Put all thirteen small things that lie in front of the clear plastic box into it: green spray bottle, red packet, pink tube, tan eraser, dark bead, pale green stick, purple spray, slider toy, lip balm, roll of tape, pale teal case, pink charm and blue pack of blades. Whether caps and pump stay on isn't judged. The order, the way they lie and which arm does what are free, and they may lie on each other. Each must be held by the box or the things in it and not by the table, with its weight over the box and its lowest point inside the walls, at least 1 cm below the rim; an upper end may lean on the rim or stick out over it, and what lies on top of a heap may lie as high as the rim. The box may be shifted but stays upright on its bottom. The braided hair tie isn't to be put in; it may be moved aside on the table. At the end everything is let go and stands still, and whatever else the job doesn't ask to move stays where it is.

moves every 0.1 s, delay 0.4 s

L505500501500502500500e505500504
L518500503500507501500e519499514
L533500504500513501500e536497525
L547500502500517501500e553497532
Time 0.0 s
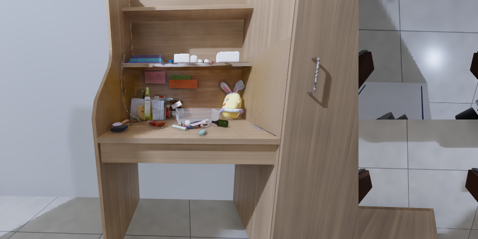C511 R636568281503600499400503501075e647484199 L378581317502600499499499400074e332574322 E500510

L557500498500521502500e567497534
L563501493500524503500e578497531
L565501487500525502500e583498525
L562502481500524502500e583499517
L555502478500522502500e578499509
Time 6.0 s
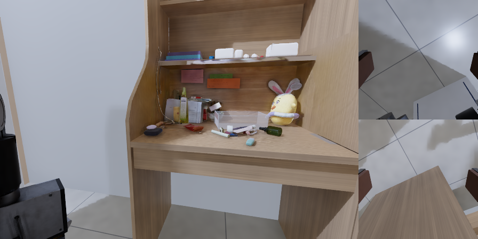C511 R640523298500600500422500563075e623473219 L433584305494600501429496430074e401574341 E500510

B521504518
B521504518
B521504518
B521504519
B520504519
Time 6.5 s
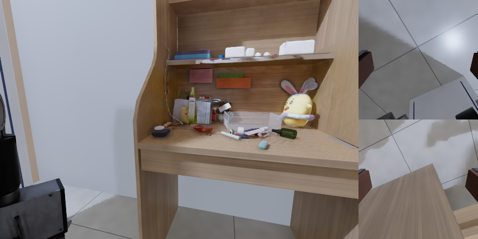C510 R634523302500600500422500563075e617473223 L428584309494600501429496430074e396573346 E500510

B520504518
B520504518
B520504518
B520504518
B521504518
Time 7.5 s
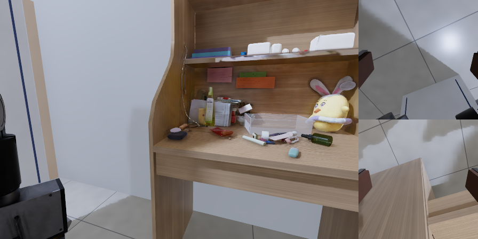C511 R641523300500600500421500562075e625473221 L434584305494600500430496429074e402574341 E500510

B520504518
B520504518
B521504518
B521503518
B521503518
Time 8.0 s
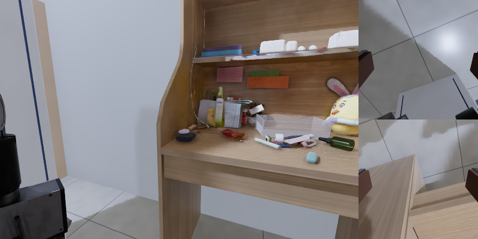C510 R639522300500600500422500562075e623472221 L433582306494600501429496429074e400572342 E500510

B521503518
B520504518
B520504519
B520504519
B521504519
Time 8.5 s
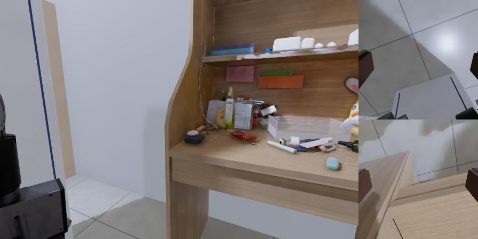C511 R639522299500600500422500563075e622472220 L433583307494600501429496430074e401572343 E500510

B521504518
B521504518
B521504518
B520503518
B520503518
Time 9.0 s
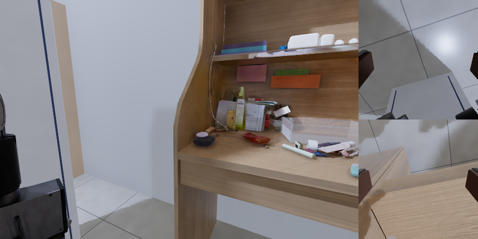C510 R641517297500600500422500562075e624467218 L434578303494600501429496429074e402568339 E500510

B520503518
B521504518
B521504518
B521504518
B521504518
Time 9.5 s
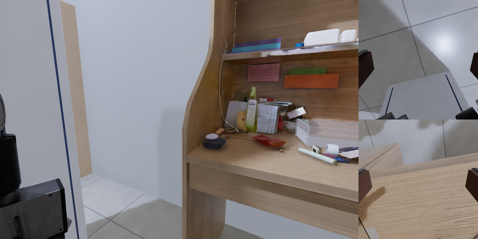C510 R637526301500600500421500562075e621476223 L431586306494600501430496429074e398576343 E500510

B521503519
B521503519
B521503518
B521504518
B520504518
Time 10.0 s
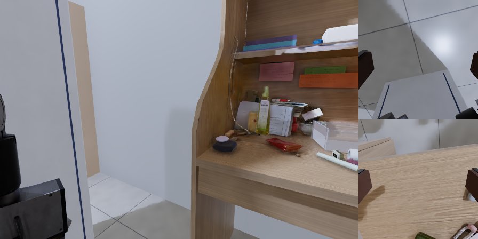C511 R640524300500600500421500562075e624474222 L433585305494600500430496429074e401575341 E500510

B520504518
B520504518
B521503518
B521503518
B521503518
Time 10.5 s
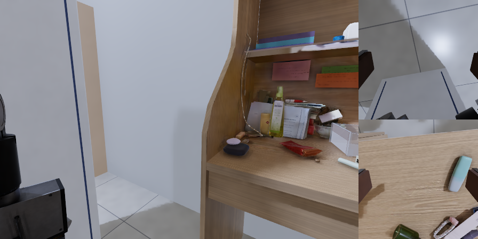C510 R635524302500600500422500562075e619474223 L429585308494600501429496429074e397574345 E500510

B521503518
B521503518
B521504519
B521504519
B521504518
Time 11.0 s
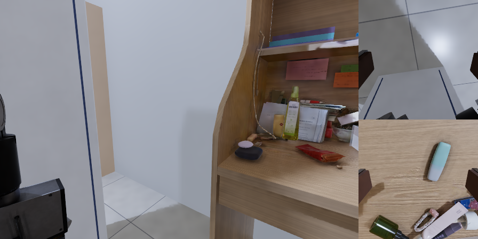C509 R640523299500600500422500562075e623472220 L433583305494600501429496430074e401573342 E500510

B516503514
B511502509
B506501505
hold
hold
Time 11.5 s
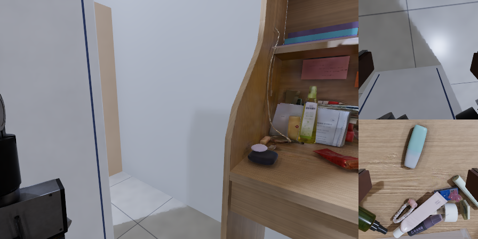C510 R640517299500600500422500563075e623467219 L433578306494600501429496430074e402568342 E500510

hold
hold
E190538
E190538
E237513
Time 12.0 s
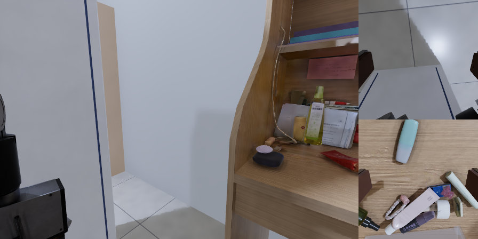C510 R640517296500600500423500563075e623467218 L434578305494600501428496430074e402568342 E492511

E307501
E379500
E450500
E490500
hold
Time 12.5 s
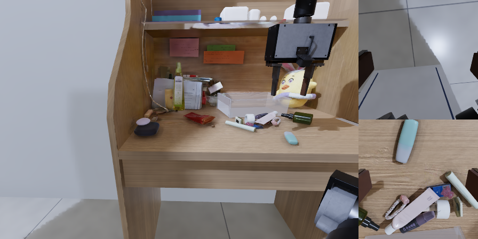C518 R577520370500600500400500502075e612470297 L409581250495600497486496401074e362571259 E458517

hold
R502506500500503500500e502500499
R506520500500510500500e508502494
R511535498500516500500e513503490
R515542496500519499500e516504487
R516539495500518499500e515504489
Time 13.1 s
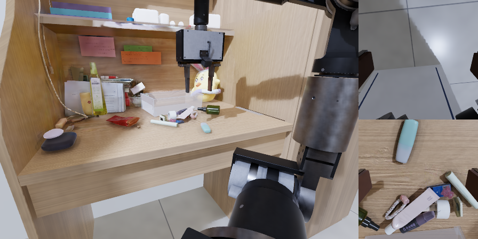C518 R523521391500600500407500464075e584471337 L416581214497600495527496404074e368571204 E438517

R511526496500511500500e511503492
R505509498500504500500e504501497
hold
hold
hold
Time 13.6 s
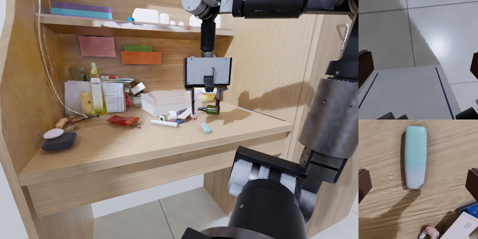C518 R529540389500600500400500493075e589472332 L416581214497600495527496404074e368571204 E438517

hold
R500505500500500500494
R500509501500500500494
R501510501499500500488
R501510500499500500488
R500510500500500500488
R500511500500500500488
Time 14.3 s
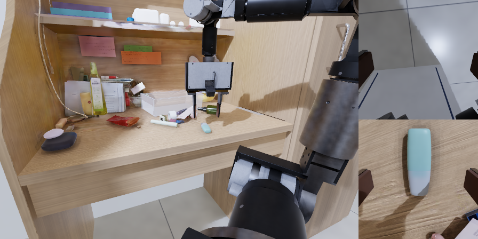C518 R529542389500600500400500494071e590472332 L416581214497600495527496404074e368571204 E438517

R501511500500500500488
R501510500500500500488
R500509500500500500493
R500508500
R500506500
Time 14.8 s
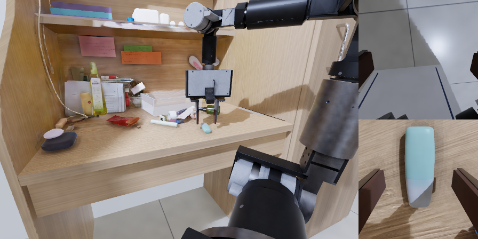C518 R529548390500600500400500494048e591472332 L416581214497600495527496404074e368571204 E438517

R500504500
R500502500500500500494
R500500500500500500494
R500500500500500500488
R500500500500500500488
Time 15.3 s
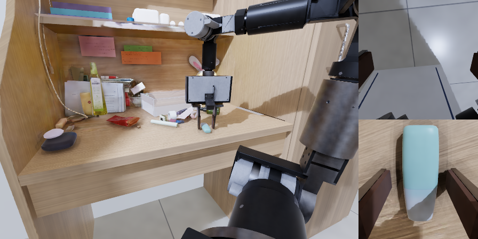C518 R529552390500600500400500494043e591473333 L416581214497600495527496404074e368571204 E438517

R500500500500500500488
R500500500500500500488
R500500500500500500491
R500500500500500500494
R500500500500500500494
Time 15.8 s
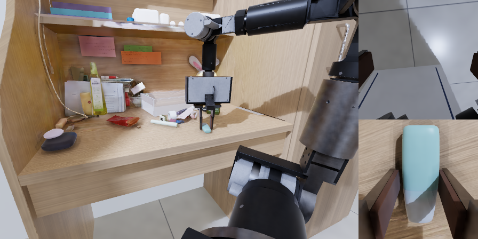C518 R529552390500600500400500494026e591473333 L416581214497600495527496404074e368571204 E438517

R500495500500500500504
R500490500
R500489500
R500489500
R500488500500498500500
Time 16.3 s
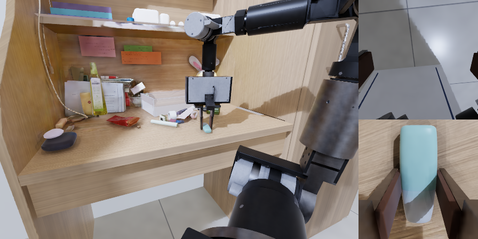C518 R529551390500600500400500494025e591473333 L416581214497600495527496404074e368571204 E438517

R500488500500497500500
R499489500500496500500
R499489500500496500500
R500489500500496500500
R500489500500496500500
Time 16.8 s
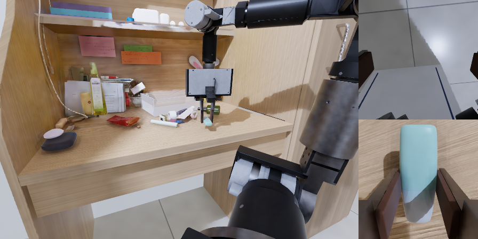C518 R529545389500600500400500492025e591473333 L416581214497600495527496404074e368571204 E438517

R499494500
hold
hold
hold
R498498503500499500500e499500502
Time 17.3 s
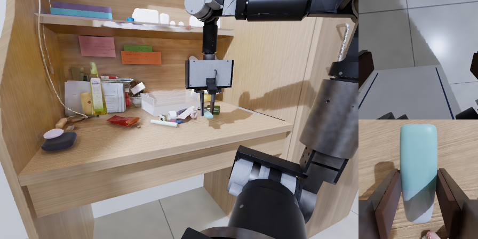C518 R529540389500600500401500486025e591473334 L416581214497600495527496404074e368571204 E438517

R489492511501497501500e491497508
R478486520502494501500e481495516
R470482528503493501500e472493524
R463479536503492501500e465494529
R458479541503490501500e458495535
R455482545504490501500e455499537
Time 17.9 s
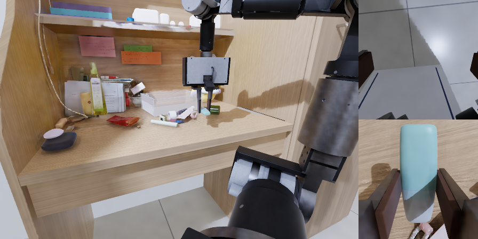C518 R524536394499600502402500481025e586472339 L416581214497600495527496404074e368571204 E438517

R455485548504491501500e453503539
R456489549503492501500e452507539
R460493549503493500500e454510538
R466498546503494500500e458513535
R472501540502495501500e465514529
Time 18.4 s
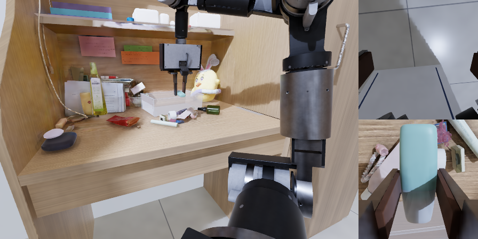C518 R502525419496600509407500463025e566471357 L416581214497600495527496404074e368571204 E438517

R479503533502497500500e471513524
R486504525502498500500e479511518
R492503514e488507510
R497501505e495503504
hold
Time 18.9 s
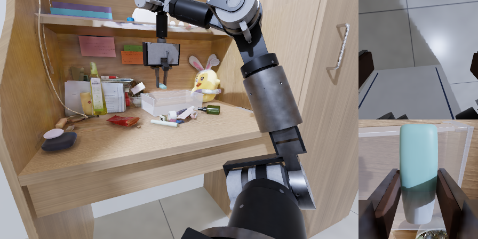C518 R485523443494599514411501454025e547476374 L416581214497600495527496404074e368571204 E438517

hold
hold
hold
R500506500
R500511500
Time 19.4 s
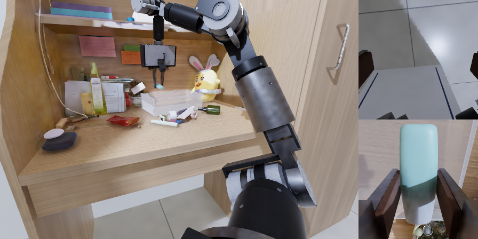C518 R483523446494599515412501453025e543478378 L416581214497600495527496404074e368571204 E438517

R501512500
R501512500
R501512500
R501512500
R501513500
R500513500
R500512499
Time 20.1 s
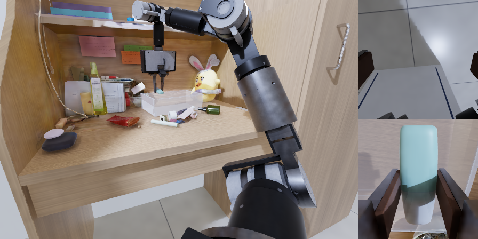C518 R483530446494599514412501452025e545478377 L416581214497600495527496404074e368571204 E438517

R501512499
R501512500
R501512500
R501513500
R500513500
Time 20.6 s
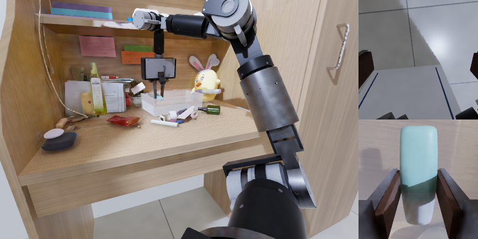C518 R483537446494599514412501452025e547477377 L416581214497600495527496404074e368571204 E438517

R500512500
R501512500
R501510500
R501507500
R500503500500500500514
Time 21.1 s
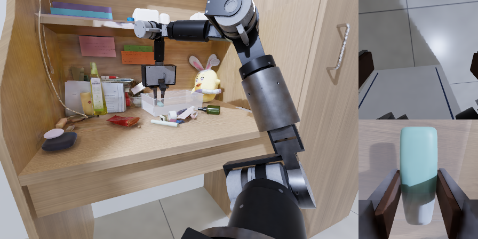C518 R483544446494599514412501452025e549477377 L416581214497600495527496404074e368571204 E438517

R500500500500500500509
hold
hold
hold
hold
